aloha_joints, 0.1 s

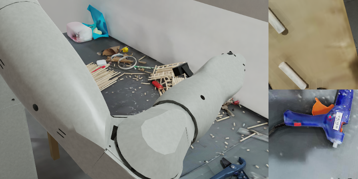R joints -17 -59 30 100 -5 -8 78, 476 -284 159, -9 57 -82, 99 16 0, 46. L joints 2 32 -50 -117 -65 36 90, 280 40 11, -4 -6 -100, -94 34 2, 15. Camera -136 -877 703, 51 70 -49, 81 -59 0
[0.037, 0.561, -0.877, -2.034, -1.141, 0.633, 1.577, 0.17, -0.288, -1.034, 0.522, 1.745, -0.089, -0.145, 1.360, 0.51]

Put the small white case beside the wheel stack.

[0.041, 0.564, -0.875, -2.034, -1.144, 0.637, 1.578, 0.18, -0.282, -1.035, 0.523, 1.747, -0.087, -0.137, 1.355, 0.51]
